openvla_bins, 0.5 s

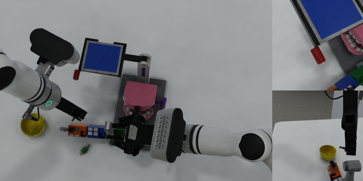R -49 93 932, -81 -2 58, 21 -94 27, 16. L -130 47 929, 27 26 93, 82 44 -36, 12. Camera 1029, 0 -33 -94

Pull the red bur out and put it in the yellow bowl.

128 128 128 128 128 128 0 89 135 145 137 117 170 0
